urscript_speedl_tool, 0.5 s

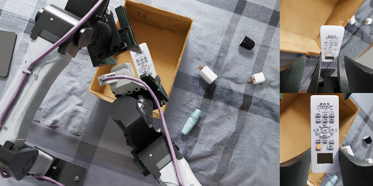R 22 768 174, 2 46 89, 85 -48 23, 47. L -36 717 232, 41 89 20, 85 -45 26, 69. Camera 965, 0 98 18, 100 0 0

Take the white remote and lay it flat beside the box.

speedl(in_tool([-0.001, -0.001, 0.001, 0.00, 0.00, -0.01]), a=5) # right
rq_move(248) # right
speedl(in_tool([0.000, 0.002, 0.001, -0.01, 0.00, 0.00]), a=5) # left
rq_move(51) # left
